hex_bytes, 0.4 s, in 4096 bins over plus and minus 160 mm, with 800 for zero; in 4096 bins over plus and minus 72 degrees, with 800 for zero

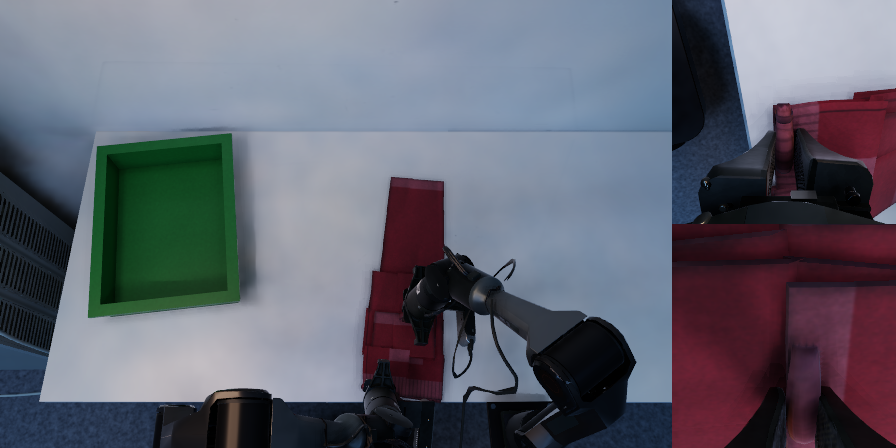R 142 1033 208, -18 98 -7, -5 -8 -100, 11. L 78 1043 70, 1 94 35, 9 -34 93, 12. Camera 1063, 0 93 36, 100 0 0

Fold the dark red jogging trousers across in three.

7A97E85C67BC7F87F5FFF7F889A77782B7CF843FFF
